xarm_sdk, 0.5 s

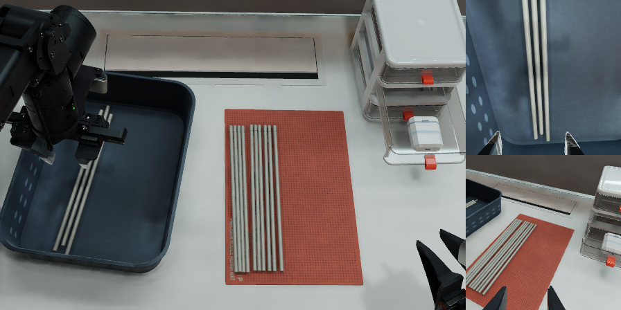R 247 -263 220, 85 40 -33, 42 -91 -1, 27. L 418 186 108, -3 2 -100, -19 -98 -1, 44. Camera 4 0 861, 49 -5 -87, -2 -100 5
right.set_servo_cartesian([246.8, -262.9, 220.1, -178.9, -70.8, 23.9])
right.set_gripper_position(261)
left.set_servo_cartesian([417.5, 185.6, 107.8, -179.4, 2.0, -10.9])
left.set_gripper_position(423)

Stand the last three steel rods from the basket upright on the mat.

right.set_servo_cartesian([246.8, -263.0, 219.9, -178.9, -70.8, 23.9])
right.set_gripper_position(271)
left.set_servo_cartesian([439.9, 181.2, 46.3, -179.3, 1.6, -10.4])
left.set_gripper_position(340)
